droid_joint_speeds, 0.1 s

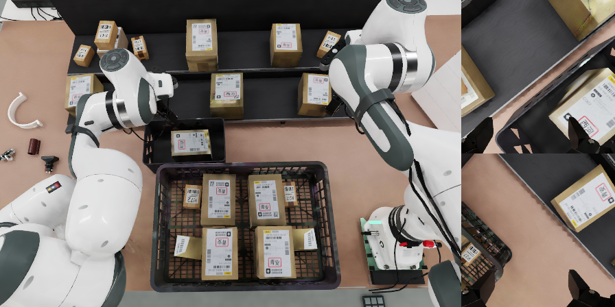R joints -28 -47 52 -137 36 101 -43, 328 -285 320, -1 1 -100, 74 -68 -1, 89. L joints 40 -53 -76 -146 -63 121 46, 371 268 186, 13 -9 -99, -61 -79 -1, 89. Camera -90 32 1040, 34 0 -94, -1 -100 -1

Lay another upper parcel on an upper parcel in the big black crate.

[0.03, 0.01, -0.01, -0.01, -0.01, 0.01, 0.01, 0.00, 0.97, 0.10, -0.33, 0.47, 0.25, -0.17, -0.27, 0.00]
